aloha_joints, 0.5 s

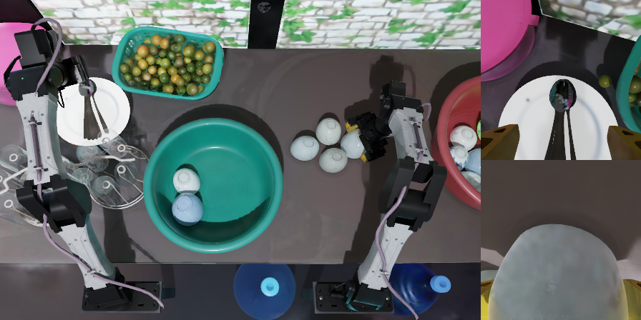R joints -11 131 106 -65 -12 56, 438 -358 33, 3 21 -98, -92 -38 -11, 81. L joints 13 131 139 -60 -2 -4, 557 449 230, 59 18 -79, 31 -95 1, 62. Camera 26 -8 1084, 32 0 -95, 0 -100 0
[0.235, 2.280, 2.419, -1.048, -0.033, -0.071, 0.66, -0.193, 2.293, 1.842, -1.133, -0.213, 0.970, 0.86]

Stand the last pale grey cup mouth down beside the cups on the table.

[0.235, 2.280, 2.419, -1.048, -0.033, -0.071, 0.66, -0.201, 2.289, 1.833, -1.129, -0.209, 0.976, 0.42]
